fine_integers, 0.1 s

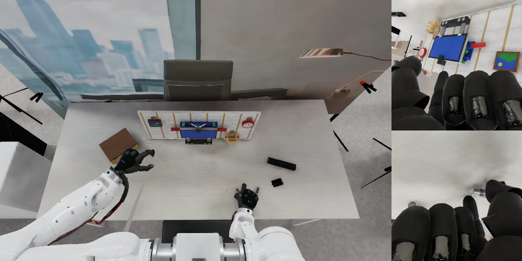R 282 -218 11, 50 40 -77, -62 78 0, 22, tips -17 -132 191, -8 -160 191, -19 -118 105, -9 -115 98, 5 -116 88. L 368 193 279, 3 -86 -52, 99 -5 15, 31, tips -22 135 201, -15 169 194, -13 122 113, 1 121 103, 13 122 91. Camera 22 -5 1233, 45 1 -89, -2 -100 -2
28196,-21765,1147,-8183,23287,2928,2178,-1662,-13245,19134,-785,-16010,19109,-1905,-11753,10457,-853,-11537,9836,475,-11623,8800,36826,19279,27904,16707,14620,-7876,3149,-2204,13501,20071,-1502,16923,19372,-1293,12178,11326,137,12097,10283,1333,12196,9052

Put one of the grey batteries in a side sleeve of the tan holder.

28196,-21765,1147,-8170,23309,2951,1936,-1654,-13229,19139,-790,-16019,19115,-1910,-11756,10453,-854,-11538,9834,473,-11624,8798,36832,19282,27893,16705,14620,-7890,3285,-2147,13512,20061,-1461,16867,19342,-1297,12179,11322,121,12105,10265,1323,12203,9040
